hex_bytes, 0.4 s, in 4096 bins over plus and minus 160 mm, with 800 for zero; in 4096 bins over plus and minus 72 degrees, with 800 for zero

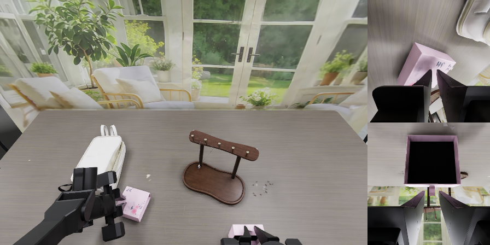R 179 576 192, 1 52 86, -100 0 1, 23. L -201 632 298, 28 82 50, -26 -44 86, 8. Camera 681, 0 68 73, 100 0 0

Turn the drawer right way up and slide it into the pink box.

8097FA81B7FE7FE804EBD800800800800800800E80
